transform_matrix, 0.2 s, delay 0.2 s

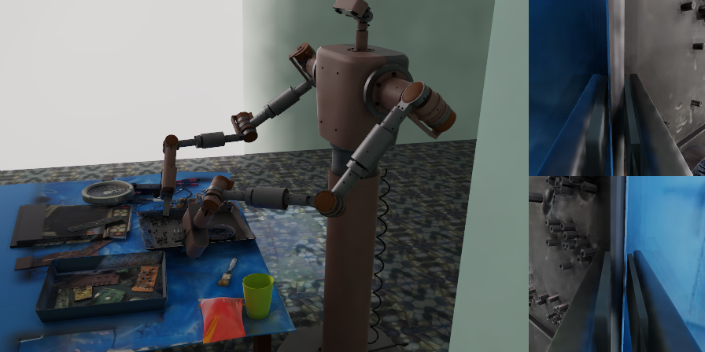R 621 -259 38, 24 63 -74, 0 -76 -65, 7. L 614 28 36, 17 -63 -75, -7 -77 63, 7. Camera 932 1683 888, -32 -88 -34, -94 34 0
right matrix: 0.972 -0.002 0.235 0.621 -0.153 -0.764 0.627 -0.259 0.179 -0.646 -0.742 0.038; gripper: 0.007
left matrix: 0.983 -0.066 0.169 0.614 0.057 -0.771 -0.634 0.028 0.173 0.633 -0.754 0.036; gripper: 0.007

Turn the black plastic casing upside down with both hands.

right matrix: 0.953 0.057 0.298 0.622 -0.149 -0.768 0.623 -0.261 0.264 -0.638 -0.724 0.063; gripper: 0.000
left matrix: 0.965 -0.121 0.233 0.615 0.058 -0.768 -0.638 0.026 0.256 0.629 -0.734 0.058; gripper: 0.000
